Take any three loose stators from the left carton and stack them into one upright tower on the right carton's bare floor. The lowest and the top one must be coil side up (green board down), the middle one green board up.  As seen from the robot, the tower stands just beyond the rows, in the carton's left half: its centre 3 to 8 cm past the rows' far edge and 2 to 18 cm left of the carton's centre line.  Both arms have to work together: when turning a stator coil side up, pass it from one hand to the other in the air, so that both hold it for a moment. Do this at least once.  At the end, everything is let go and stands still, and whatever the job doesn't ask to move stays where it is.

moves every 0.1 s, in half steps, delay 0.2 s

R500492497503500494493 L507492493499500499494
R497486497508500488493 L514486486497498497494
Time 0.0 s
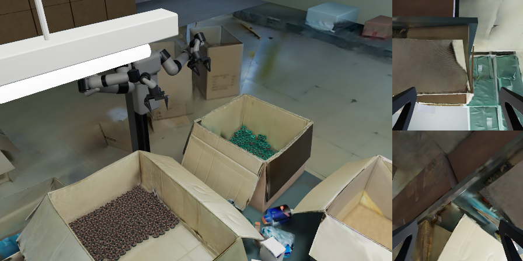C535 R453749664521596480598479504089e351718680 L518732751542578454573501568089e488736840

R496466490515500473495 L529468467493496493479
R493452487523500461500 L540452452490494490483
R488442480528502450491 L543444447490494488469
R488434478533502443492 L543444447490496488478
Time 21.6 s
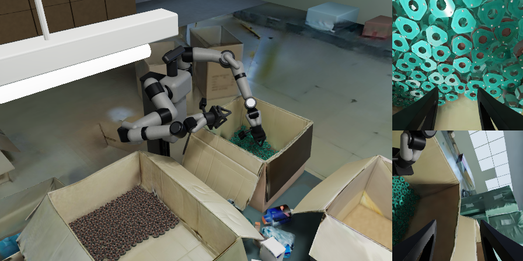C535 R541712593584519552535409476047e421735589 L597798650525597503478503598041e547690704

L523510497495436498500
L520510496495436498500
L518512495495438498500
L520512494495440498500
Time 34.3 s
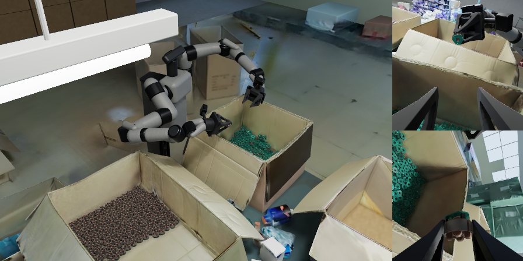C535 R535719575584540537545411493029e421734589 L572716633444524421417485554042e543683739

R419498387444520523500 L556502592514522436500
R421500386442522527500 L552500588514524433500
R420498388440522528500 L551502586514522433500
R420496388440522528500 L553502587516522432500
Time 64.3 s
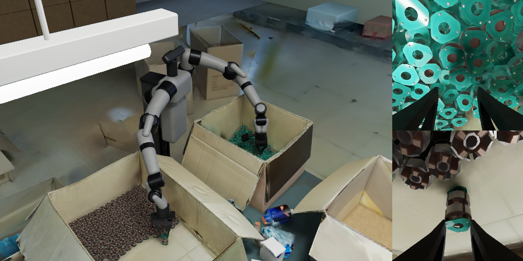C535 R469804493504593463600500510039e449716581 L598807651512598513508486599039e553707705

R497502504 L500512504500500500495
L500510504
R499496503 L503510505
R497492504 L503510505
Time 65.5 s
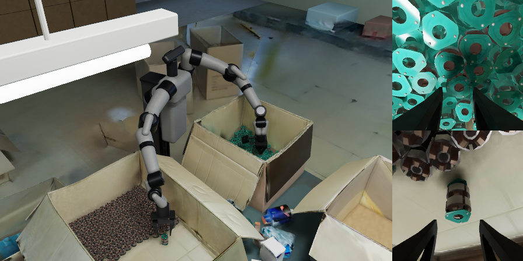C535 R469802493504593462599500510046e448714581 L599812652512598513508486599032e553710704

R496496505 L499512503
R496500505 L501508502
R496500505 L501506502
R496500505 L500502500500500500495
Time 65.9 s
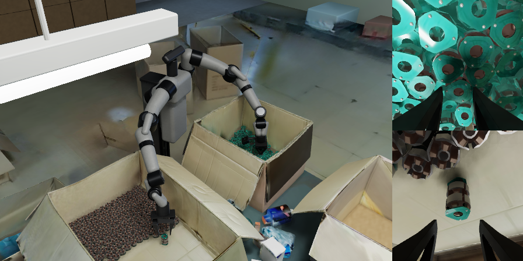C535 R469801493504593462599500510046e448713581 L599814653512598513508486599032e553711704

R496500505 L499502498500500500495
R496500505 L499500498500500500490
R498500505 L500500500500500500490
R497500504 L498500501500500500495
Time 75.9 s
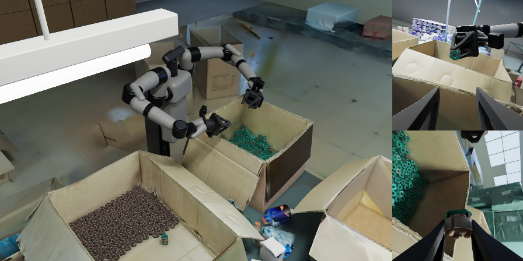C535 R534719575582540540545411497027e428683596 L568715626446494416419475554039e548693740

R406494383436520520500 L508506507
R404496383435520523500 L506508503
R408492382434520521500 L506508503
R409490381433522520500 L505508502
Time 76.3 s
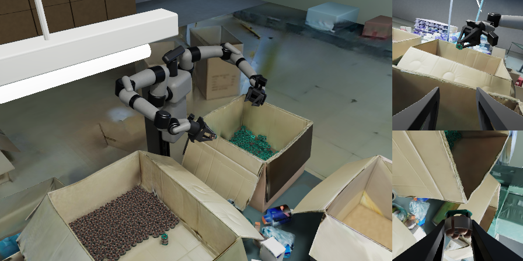C535 R516721553575565507561427530027e420679602 L569715627446494416419475554039e547693742

R408490383435520519500 L505508502
R406496387437520522500 L505508502
R408508391440520523500 L505508502
R407526393447518524500 L505508502
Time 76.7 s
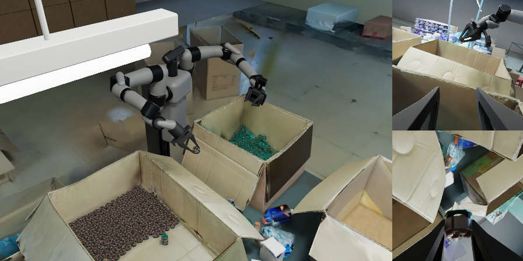C535 R499721531563571469575453546027e415678607 L569715627446494416419475554039e547693742

R406536391454520524500 L504504503
R413560397466522525500
R414584403477524526500
R434614427498524526500
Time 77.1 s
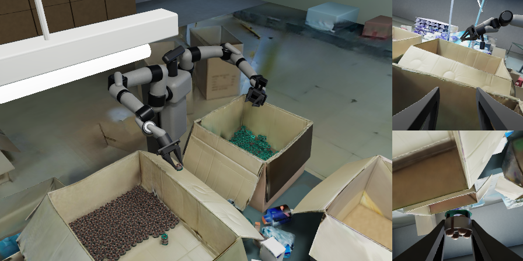C535 R482728509544565438587483546027e415679607 L569716628446495416419474553039e547693742

R457630446512524523500
R481644465525524516500
R489652479534526513500
R492646486536524512500
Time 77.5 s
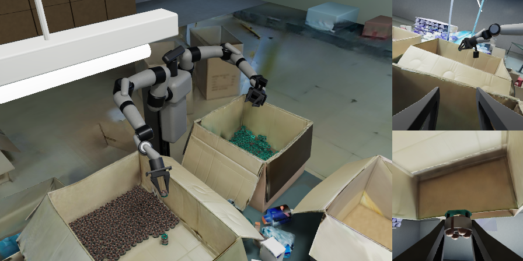C535 R471753496521574436596496528027e425684598 L569716628446495416419474553039e547693742

R497632486532522510500
R500612491523514508500
R501598497514508506500
R502572499508504502500
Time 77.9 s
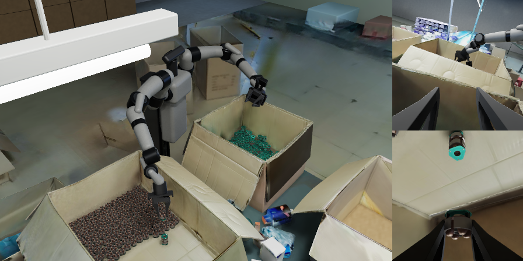C535 R468780493506588452599500512027e440695587 L569716628446495416419474553039e547693742

R502550499
R501534497
R501524493
R500512491
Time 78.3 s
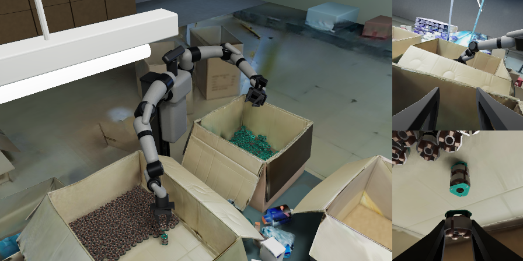C535 R469794495503590458600501510027e446703584 L569716628446495416419474553039e547693742

R501504493
R498500492
R500496491
R500494491
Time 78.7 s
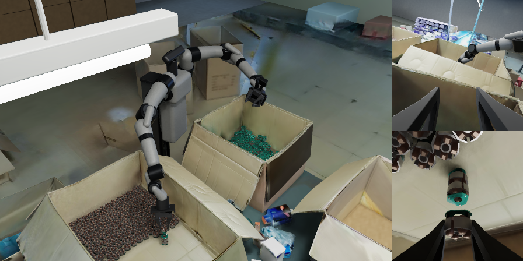C535 R469796495504590457600500510027e447705583 L569716628446495416419474553039e547693742

R500492491
R500492491
R500492491
R500492491
R500492491
R499494494
R498496496
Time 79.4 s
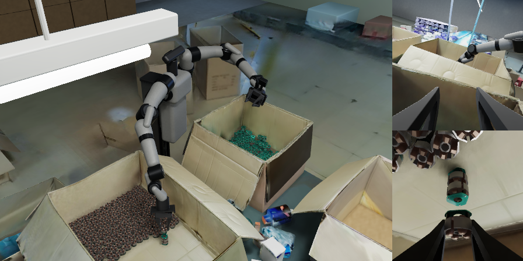C535 R469795494504590457600500510027e447705583 L569716628446495416419474553039e547693742

hold
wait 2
R499502498
R499506498
R497510495
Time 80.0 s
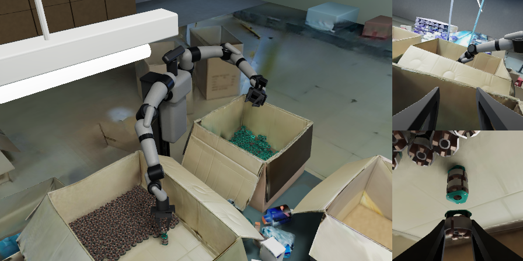C535 R469795493504590456599500510027e448706583 L569716628446495416419474553039e547693742

R501516497
R503516501
R503516501
R502514499
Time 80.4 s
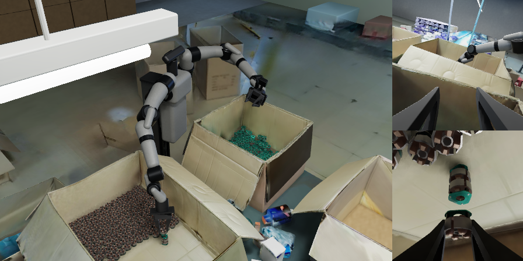C535 R469798493504590456600500510027e449707583 L569716628446495416419474553039e547693742

R500512500
R500512500
R502510499
R501510502
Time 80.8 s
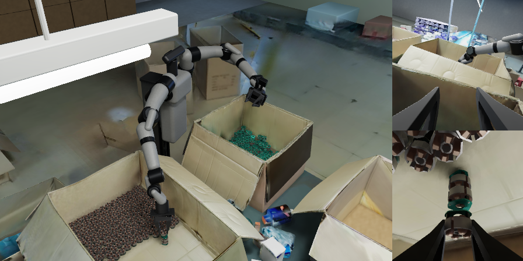C535 R468799492504590456600500510027e450709582 L569716628446495416419474553039e547693742

R503510501
R503508501
R501506502
hold
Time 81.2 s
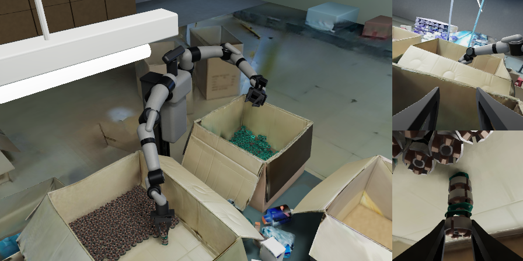C535 R468801492504590456600500510027e450710582 L569716628446495416419474553039e547693742

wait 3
R503504501
R504504503
R503502501500500500521
R502498499500500500521
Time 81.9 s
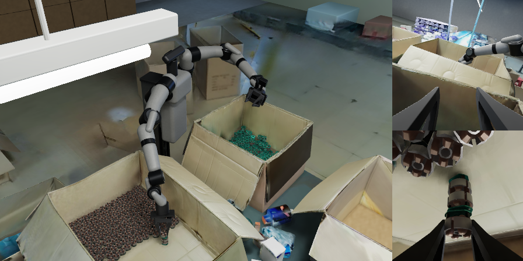C535 R469802492504590456600500510030e451710582 L569716628446495416419474553039e547693742

R500490500500500500513
R503484501
R499466503
R496448500
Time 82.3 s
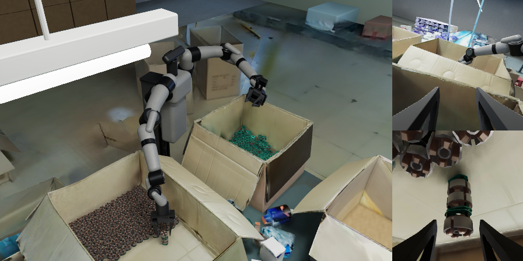C535 R469801493505590456599500511046e450709582 L569716628446495416419474553039e547693742

R491424500
R490414503
R491412514
R492416523
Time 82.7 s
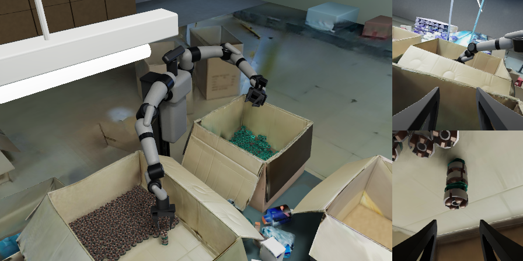C535 R469788493505589456599500511046e446702584 L569716628446495416419474553039e547693742

R491436525
R492452518
R490480512
R493496508
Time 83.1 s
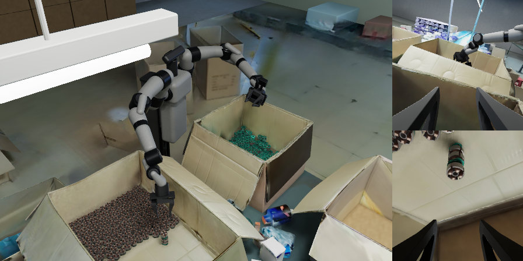C535 R469774496505589454599500511046e439693588 L569716628446495416419474553039e547693742

R493504508
R493504508
R492504506
R491504505
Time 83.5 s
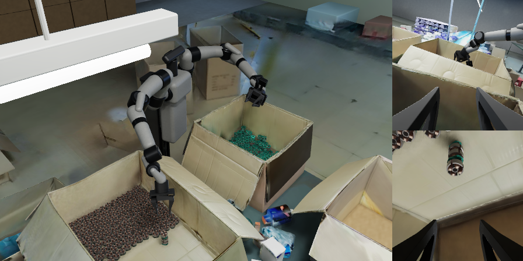C535 R469774497505589454599500511046e438692589 L569716628446495416419474553039e547693742

R491504505
R494502506
R494502506
R493502504
R493504504
R494504506
R497502506
R496502505
R493502504
R493502504
R494502506
R496502505
R493502504
R493502504
R493502504
R493502504
R493504504
R495502503
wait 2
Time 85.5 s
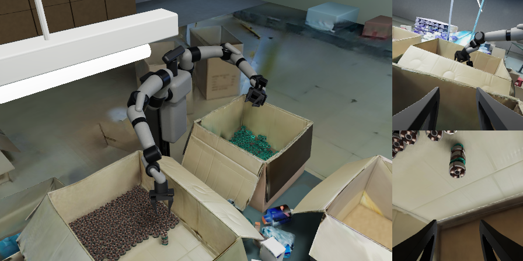C535 R469774497505589455599500510046e438692589 L569716628446495416419474553039e547693742

hold
hold
hold
hold
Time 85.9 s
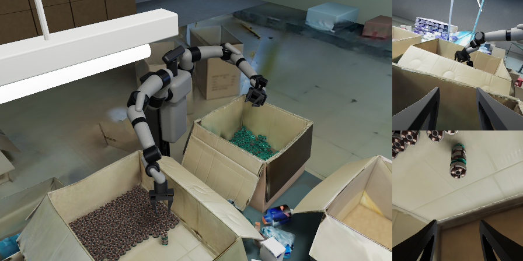C535 R468774497504589455599500510046e438691589 L569716628446495416419474553039e547693742

hold
hold
hold
hold
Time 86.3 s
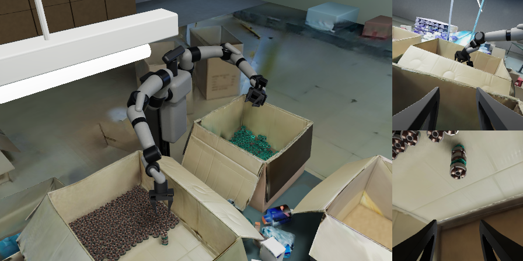C535 R468774497504589455599500510046e438691589 L569716628446495416419474553039e547693742

hold
hold
hold
hold
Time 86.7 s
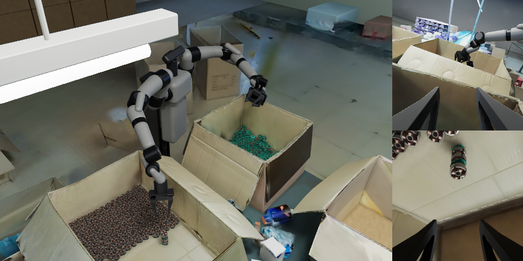C535 R468774497504589455599500510046e438691589 L569716628446495416419474553039e547693742

done
